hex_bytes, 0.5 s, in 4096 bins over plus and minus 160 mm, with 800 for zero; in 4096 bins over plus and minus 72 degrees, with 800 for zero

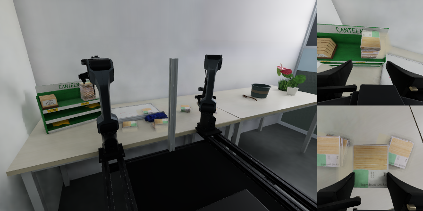R 375 442 1196, -1 97 26, 100 2 -2, 69. L -434 216 998, -49 64 59, 77 0 64, 87. Camera 519, 0 36 93, 100 -1 0

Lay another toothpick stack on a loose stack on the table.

7E57BE7E67FB8087F46B57E380A7B18008008001EF
